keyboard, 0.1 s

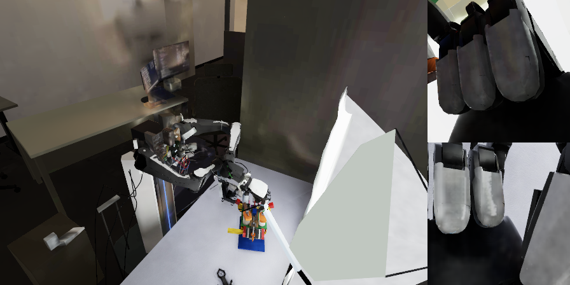R 147 1008 1029, 57 19 -80, 26 -96 -4, 30, tips 33 102 75, 35 47 79, 22 77 10, 38 76 -3, 52 74 -17. L 197 912 852, -9 76 -65, 99 -1 -14, 33, tips 32 -98 75, 33 -39 77, 21 -71 12, 35 -70 -1, 51 -70 -13. Camera 1092, 0 53 85, 100 0 0

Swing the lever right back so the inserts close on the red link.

R> z5 L> r3 w3 z7 thumb 0 -1 0
